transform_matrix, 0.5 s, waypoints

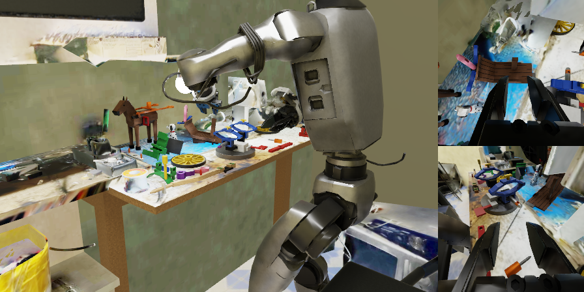R 208 -101 53, 32 90 -31, 94 -34 -1, 37. L 321 24 103, 35 -63 -70, -90 -42 -8, 27. Camera -363 749 302, 64 -71 -29, -74 -67 0
right matrix: 0.112 0.942 0.317 0.208 0.284 -0.336 0.898 -0.101 0.952 -0.011 -0.305 0.053; gripper: 0.037
left matrix: 0.246 -0.904 0.349 0.321 -0.657 -0.420 -0.626 0.024 0.713 -0.075 -0.697 0.103; gripper: 0.027

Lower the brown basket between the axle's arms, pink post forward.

right matrix: 0.112 0.942 0.316 0.208 0.284 -0.335 0.898 -0.101 0.952 -0.011 -0.305 0.053
left matrix: 0.225 -0.901 0.370 0.331 -0.666 -0.419 -0.617 0.012 0.711 -0.107 -0.695 0.102; gripper: 0.028
